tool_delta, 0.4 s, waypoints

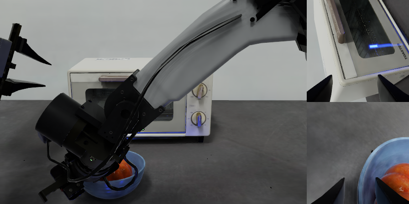R -133 293 508, -36 66 66, 71 -26 65, 28. L -239 129 665, 73 38 57, -29 93 -24, 45. Camera 339, 0 28 96, 100 0 0

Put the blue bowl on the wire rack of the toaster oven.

R503501498500500500472 L500500500
